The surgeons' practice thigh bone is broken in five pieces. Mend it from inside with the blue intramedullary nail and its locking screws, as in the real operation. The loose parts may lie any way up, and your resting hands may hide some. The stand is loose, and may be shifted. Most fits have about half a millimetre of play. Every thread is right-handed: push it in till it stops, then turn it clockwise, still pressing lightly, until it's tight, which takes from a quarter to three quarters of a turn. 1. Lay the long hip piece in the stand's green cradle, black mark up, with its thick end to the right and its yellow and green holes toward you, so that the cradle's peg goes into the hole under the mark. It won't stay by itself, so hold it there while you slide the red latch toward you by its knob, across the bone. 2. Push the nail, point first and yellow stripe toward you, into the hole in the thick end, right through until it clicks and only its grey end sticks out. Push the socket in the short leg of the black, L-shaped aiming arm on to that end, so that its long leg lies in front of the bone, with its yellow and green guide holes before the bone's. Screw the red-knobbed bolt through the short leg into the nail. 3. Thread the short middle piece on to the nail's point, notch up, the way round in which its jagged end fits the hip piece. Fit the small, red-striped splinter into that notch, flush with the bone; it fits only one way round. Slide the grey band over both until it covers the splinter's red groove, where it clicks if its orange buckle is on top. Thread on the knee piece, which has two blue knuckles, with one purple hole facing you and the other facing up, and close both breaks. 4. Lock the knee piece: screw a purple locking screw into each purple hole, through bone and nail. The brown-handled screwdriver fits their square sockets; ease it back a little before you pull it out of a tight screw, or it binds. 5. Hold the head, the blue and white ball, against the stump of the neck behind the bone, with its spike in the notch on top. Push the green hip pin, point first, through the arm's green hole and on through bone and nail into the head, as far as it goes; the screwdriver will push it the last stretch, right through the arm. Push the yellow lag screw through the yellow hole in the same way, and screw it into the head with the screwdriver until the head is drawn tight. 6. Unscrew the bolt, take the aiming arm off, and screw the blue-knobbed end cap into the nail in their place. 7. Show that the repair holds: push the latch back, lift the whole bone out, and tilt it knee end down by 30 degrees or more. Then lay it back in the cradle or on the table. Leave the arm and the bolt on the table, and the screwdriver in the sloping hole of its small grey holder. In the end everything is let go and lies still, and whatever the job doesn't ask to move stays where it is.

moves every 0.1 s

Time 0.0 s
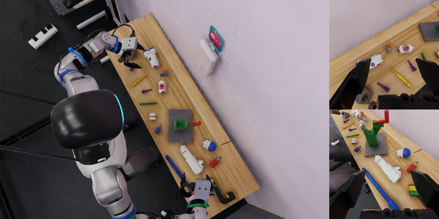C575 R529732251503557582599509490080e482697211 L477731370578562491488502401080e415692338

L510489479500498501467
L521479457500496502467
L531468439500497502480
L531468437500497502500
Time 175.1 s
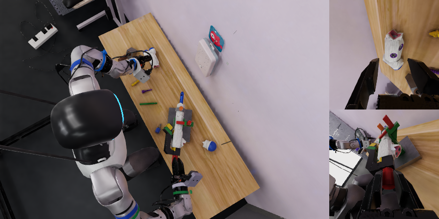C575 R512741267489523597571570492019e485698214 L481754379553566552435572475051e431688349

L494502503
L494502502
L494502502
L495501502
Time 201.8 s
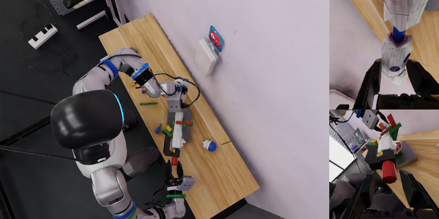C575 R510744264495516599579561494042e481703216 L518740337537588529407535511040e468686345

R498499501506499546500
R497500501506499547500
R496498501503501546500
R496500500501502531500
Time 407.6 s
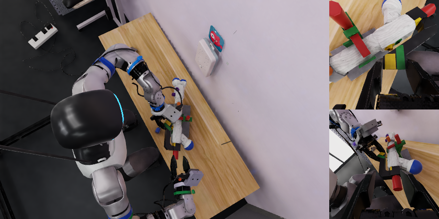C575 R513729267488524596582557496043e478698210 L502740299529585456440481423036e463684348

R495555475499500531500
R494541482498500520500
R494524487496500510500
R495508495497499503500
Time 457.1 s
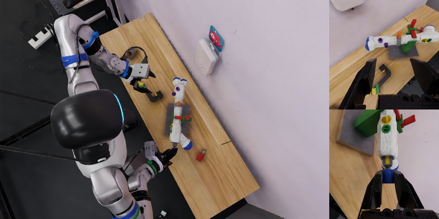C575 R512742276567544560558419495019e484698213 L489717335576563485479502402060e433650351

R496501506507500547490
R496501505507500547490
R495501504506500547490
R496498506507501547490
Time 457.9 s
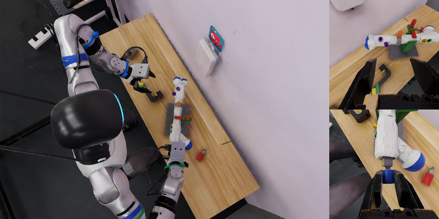C575 R510744276496575566599513490019e493687212 L489717335576563485479502402060e433650351

R495495504507501549490
R495495503506502549490
R496494503507502548490
R498495502504503532490
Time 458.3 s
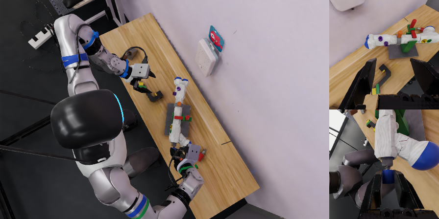C575 R509744276460559570577563491019e499690220 L489717335576563485479502402060e433650351

R499495504504502516490
R499495505503501505490
R499495505503501503490
R499495505503501502490
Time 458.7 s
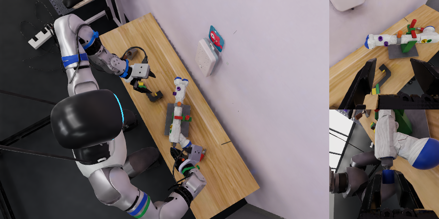C575 R509744276456555571572568491019e500691223 L489717335576563485479502402060e433650351

R499495505503501502490
R499495505503501502490
R499496504
R500496504
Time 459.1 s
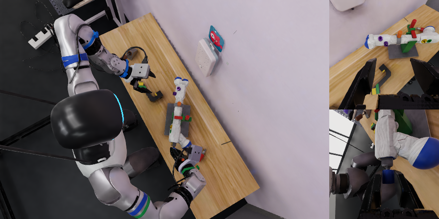C575 R508744276456554572571569491019e500691223 L489717335576563485479502402060e433650351

R500496504
R500496503
R500496503
R500497503
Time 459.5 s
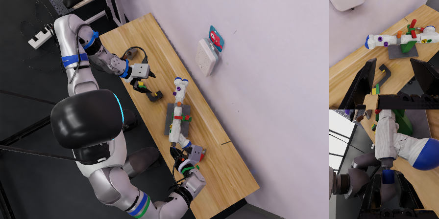C575 R508743277456553573571570491019e499691223 L489717335576563485479502402060e433650351

R500498502
hold
hold
R500499500500499500524
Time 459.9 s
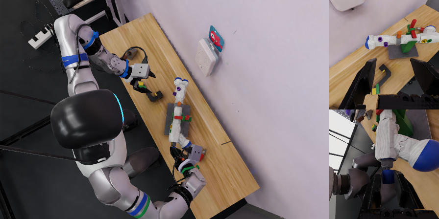C575 R508743277456552573571570492021e499691223 L489717335576563485479502402060e433650351

R500499500500499500524
R502501500499500499518
R508505494496503497500
R507504494496502498500
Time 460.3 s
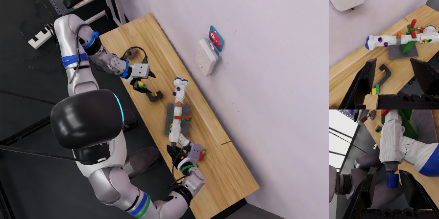C575 R507742278454551573570571495041e499691223 L489717335576563485479502402060e433650351

R504503496
R503502497
R502503497501505481500
R504503498502509462500
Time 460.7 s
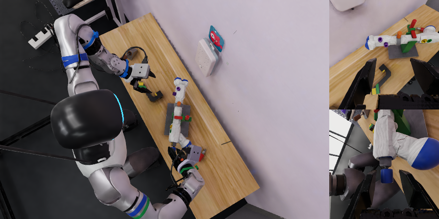C575 R508745275465559573578561488041e497691220 L489717335576563485479502402060e433650351

R502495504507508450500
R505487514511505445500
R507486512512502443500
R507486509511501443500
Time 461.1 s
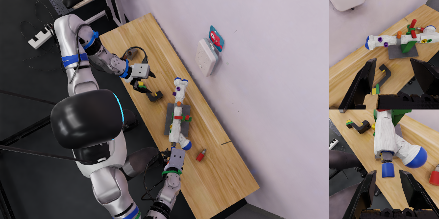C575 R510745275510562578598505483041e486690208 L489717335576563485479502402060e433650351

R505487507510497443500
R500491504508496445500
R496493505507492446500
R495497501505491446500
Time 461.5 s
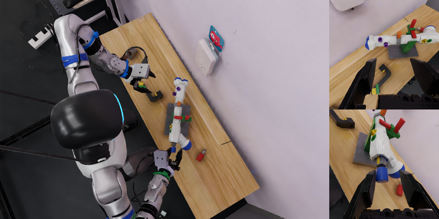C575 R513742276543536583581443483041e479695208 L489717335576563485479502402060e433650351

R492498501502488446500
R490500500500487447500
R490500500498486448500
R489502501496485449500
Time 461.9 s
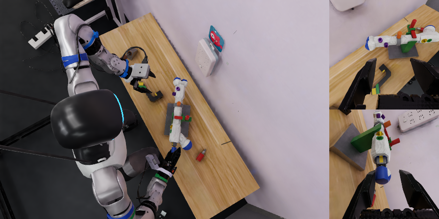C575 R514740277545506589531405490041e478701212 L489717335576563485479502402060e433650351

R491503499496490467500
R490506498497494485500
R491504499499497498500
R492503501
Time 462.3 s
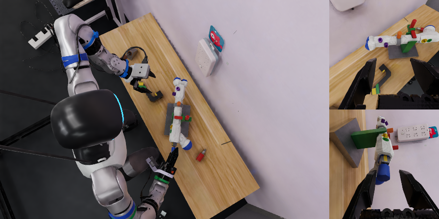C575 R513740276540499591510401495041e479702215 L489717335576563485479502402060e433650351

R493502501
R493502501
R494502500
R496502500
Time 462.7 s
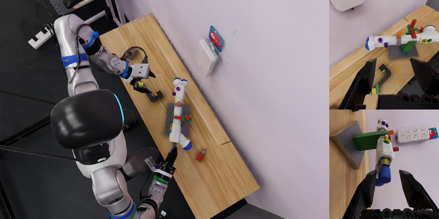C575 R512740277539499592511401495041e479702215 L489717335576563485479502402060e433650351

R498501500
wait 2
R501502499
R501504499
R501504499
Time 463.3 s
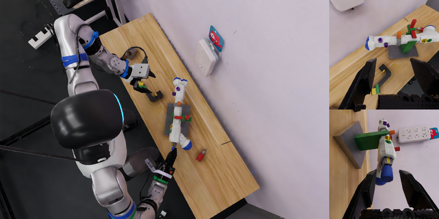C575 R511741276539500592512401495041e479703215 L489717335576563485479502402060e433650351

hold
R501500501501500500460
R501499501501500500460
R501499501501500500474
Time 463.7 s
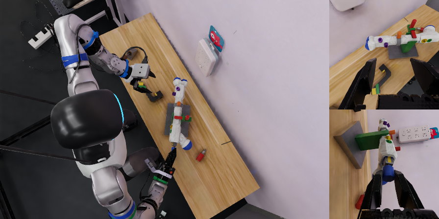C575 R511742276539500592512401495019e479703215 L489717335576563485479502402060e433650351

R500500501500500500483
R501500501500500500483
R501500501500500499483
R500499501502500516490
R499499502504500532490
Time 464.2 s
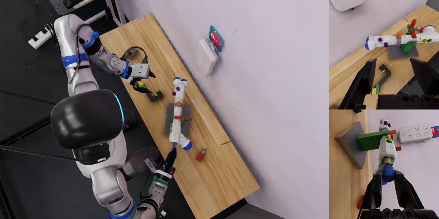C575 R511742276539503592520402495019e480702215 L489717335576563485479502402060e433650351

R499498502505500545490
R499498503506500547490
R499497503506500548490
R499498502506501548490
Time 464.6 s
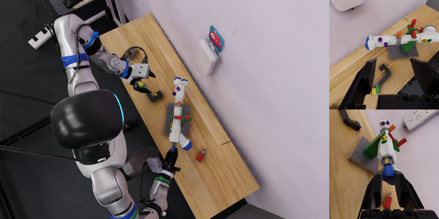C575 R511743277533519593568428491019e482698212 L489717335576563485479502402060e433650351

R499497503506501548490
R499497502506501547490
R500496502506501547490
R500495502506501548490
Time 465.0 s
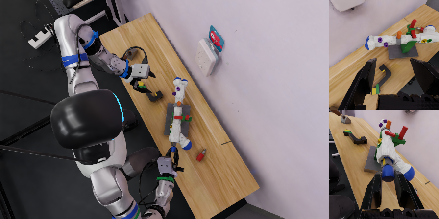C575 R510743277519530594596476488019e485696212 L489717335576563485479502402060e433650351

R501496502506502548490
R502496501506502548490
R502496501506502548490
R503496501505502548490
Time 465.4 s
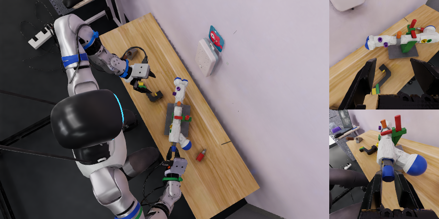C575 R509743277502531595594533488019e488694213 L489717335576563485479502402060e433650351

R503496501505502548490
R503497500505502548490
R503497500505502548490
R503496501505502548490
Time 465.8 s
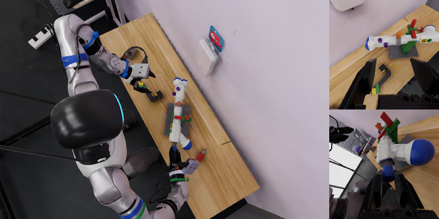C575 R509742277487523597561578490019e493694217 L489717335576563485479502402060e433650351

R504496500505502548490
R504495500505502548490
R503496500504502532490
R503497499502502516490
